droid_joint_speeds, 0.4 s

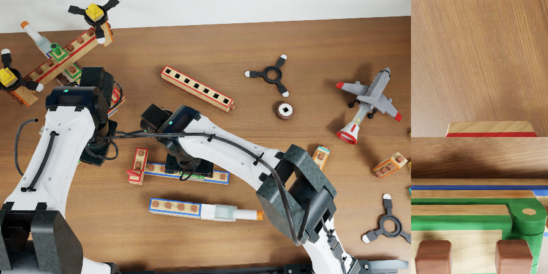R joints 48 125 99 -68 0 59, 264 51 74, -4 -5 -100, -17 -98 6, 70. L joints -4 95 76 -71 -15 -77, 300 271 151, 0 25 -97, 96 -28 -7, 31. Camera 30 27 893, 36 -1 -93, -5 -100 -1

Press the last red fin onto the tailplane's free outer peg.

[0.00, -0.01, -0.01, 0.01, 0.00, 0.02, 0.27, 0.00, 0.01, 0.01, 0.00, 0.00, 0.00, 1.00]
